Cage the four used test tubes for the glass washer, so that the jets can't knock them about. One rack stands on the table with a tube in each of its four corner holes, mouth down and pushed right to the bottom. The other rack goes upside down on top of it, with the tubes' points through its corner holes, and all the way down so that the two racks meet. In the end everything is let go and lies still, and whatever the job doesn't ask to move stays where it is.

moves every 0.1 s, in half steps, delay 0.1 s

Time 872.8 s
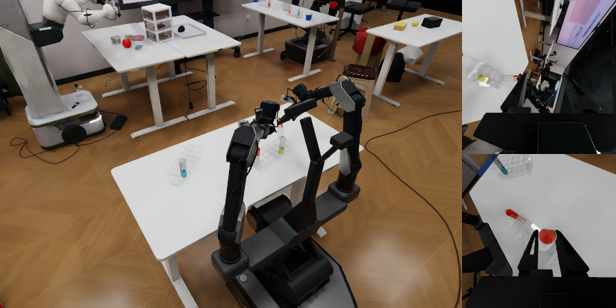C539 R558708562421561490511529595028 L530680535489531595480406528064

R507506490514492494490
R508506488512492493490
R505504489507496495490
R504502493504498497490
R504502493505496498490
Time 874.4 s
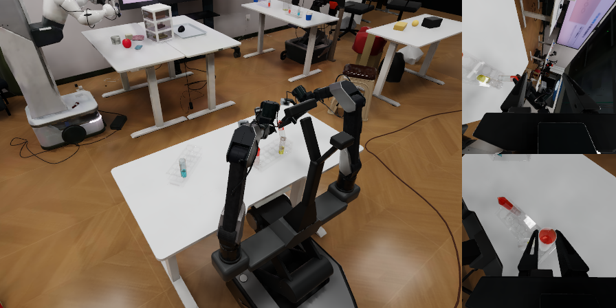C539 R559712561426566491505519598028 L530680535489531595480406528064

R495512511
R494510508
R498508504502500505490
R503506499506500510490
R510504494509500513490
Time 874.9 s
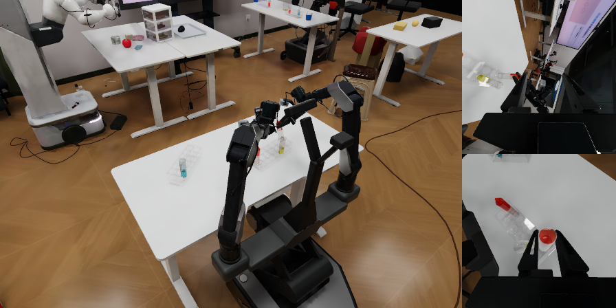C539 R558713563423563492503517598028 L530680535489531595480406528064

R513502491510502516490
R512502493507502512490
R512498493508500511490
R512498493507500512490
R512500493509500513490
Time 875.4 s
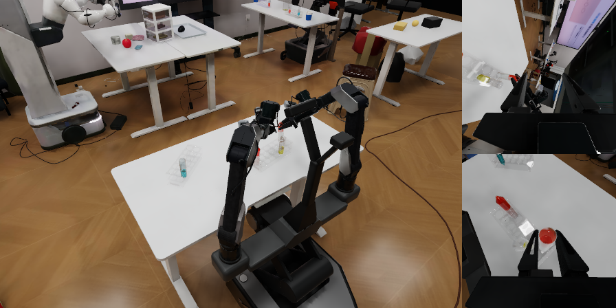C539 R560714561416555496502509600028 L530680535489531595480406528064

R512502493509502513490
R509508495504502506490
R506514496
R503510499
R502512501497500496490
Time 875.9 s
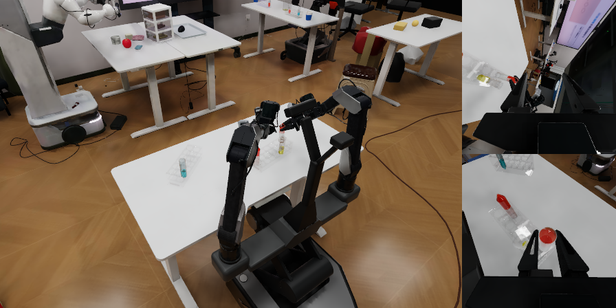C539 R561715560413550499502505600028 L530680535489531595480406528064

R500516500496500494490
R500518500497500492490
R497516501499500493490
R496514500499500493490
R496514500499500493490
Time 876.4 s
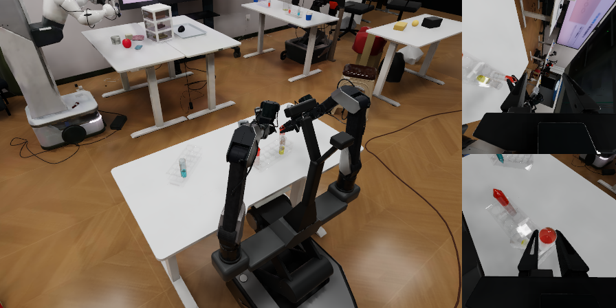C539 R562718560416555499503507600028 L530680535489531595480406528064

R496514500498498495490
R496514500498498495490
R497514501498500495490
R500512500500500500490
R503514499502500505490
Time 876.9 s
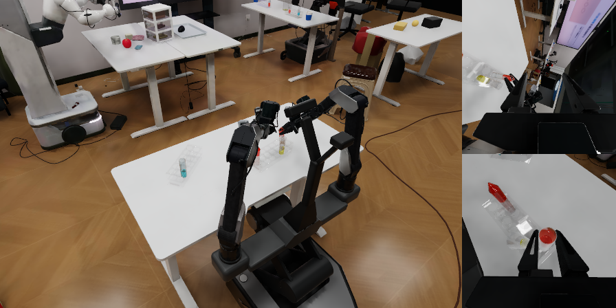C539 R561720560418557498502507600028 L530680535489531595480406528064

R505512498503500508490
R508512497500502509490
R511512496500502509490
R511512496500502509490
R511512496500502509490
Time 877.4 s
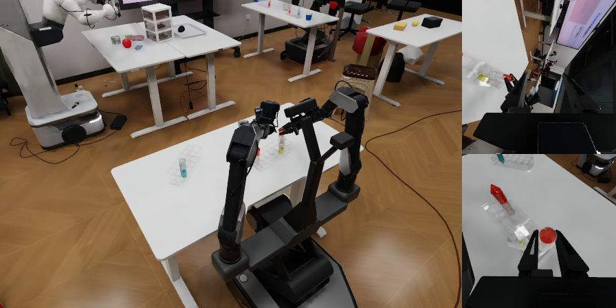C539 R561721560413548500501502600028 L530680535489531595480406528064

R510510498499500511490
R507508499501500512490
R506508501502502510490
R505514498499502502490
R502516501
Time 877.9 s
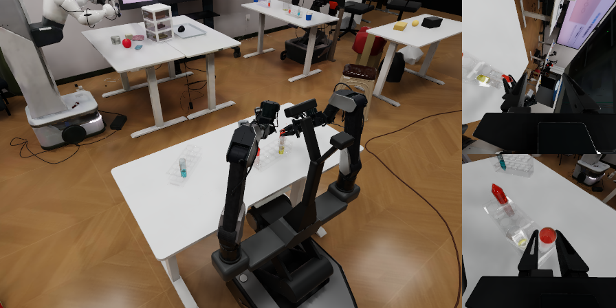C539 R563722559409542501501500600028 L530680535489531595480406528064

R499514502497500496490
R500516500497500496490
R500518500497500496490
R500514500
R500514500497500496490
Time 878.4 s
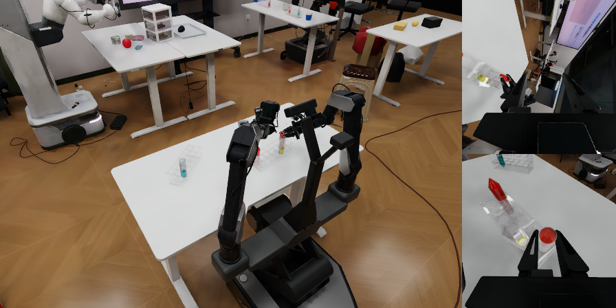C539 R563725560410544501502502600028 L530680535489531595480406528064

R501516498
R501514498
R501508498
R501508498
R501508498
